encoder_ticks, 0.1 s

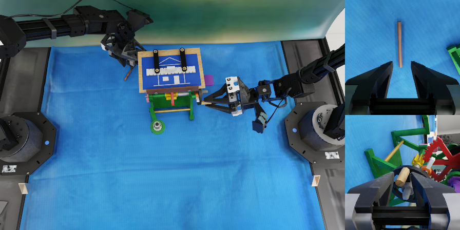R joints -34 11 67 -40 -64 -72, 92 -125 88, -5 96 -29, 14 30 94, 24. L joints 38 21 9 0 61 -22, 260 137 57, 0 1 -100, -50 -87 -1, 26. Camera -207 3 771, 36 -1 -93, -3 -100 0
1661,2168,2816,1594,1318,1227,24,2485,2285,2145,2044,2743,1801,26

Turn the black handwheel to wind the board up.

1661,2168,2816,1594,1318,1227,23,2491,2289,2137,2041,2741,1800,24
